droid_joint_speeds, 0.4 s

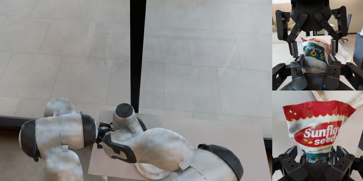R joints 45 23 -2 -126 11 152 76, 415 136 146, -1 9 -100, -100 -3 0, 85. L joints 1 41 20 -130 -78 81 131, 410 162 142, 5 -99 -12, -100 -4 -6, 53. Camera 80 54 1240, 49 1 -87, 6 -100 2

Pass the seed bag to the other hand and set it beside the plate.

[0.00, 0.00, 0.00, 0.00, 0.00, 0.00, 0.00, 0.00, 0.01, -0.01, -0.01, 0.00, 0.00, 0.01, 0.03, 0.85]
